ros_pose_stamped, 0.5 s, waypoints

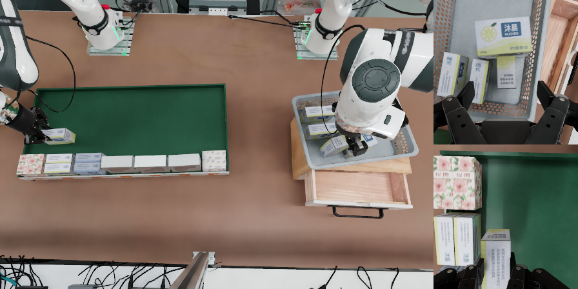R 565 -568 203, 1 6 -100, -100 -8 -2, 34. L 610 412 370, -8 32 -94, 96 29 1, 84. Camera 880 48 1071, -32 -1 -95, -2 100 0
right_pose: {position: {x: 0.5646, y: -0.5684, z: 0.2029}, orientation: {x: -0.733, y: 0.679, z: 0.015, w: 0.026}}
right_gripper: {position: 0.0335}
left_pose: {position: {x: 0.6099, y: 0.4120, z: 0.3704}, orientation: {x: -0.587, y: -0.792, z: -0.106, w: 0.130}}
left_gripper: {position: 0.0838}

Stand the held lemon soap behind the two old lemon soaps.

right_pose: {position: {x: 0.5749, y: -0.5805, z: 0.2047}, orientation: {x: -0.725, y: 0.689, z: 0.005, w: 0.000}}
right_gripper: {position: 0.0004}
left_pose: {position: {x: 0.6132, y: 0.4067, z: 0.3649}, orientation: {x: -0.574, y: -0.800, z: -0.101, w: 0.143}}
left_gripper: {position: 0.0836}
